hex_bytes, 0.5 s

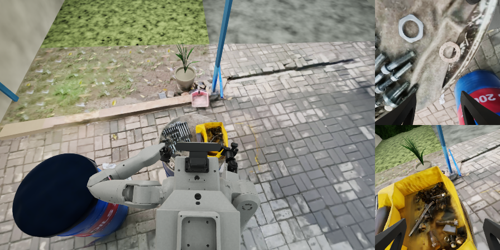R 305 1306 586, 3 36 93, 95 28 -14, 89. L -142 1376 507, 6 100 3, -28 5 -96, 51. Camera 1460, 0 86 50, 100 -1 0

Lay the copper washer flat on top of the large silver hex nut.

80080080080080080003583881890376E7AE8BF69E
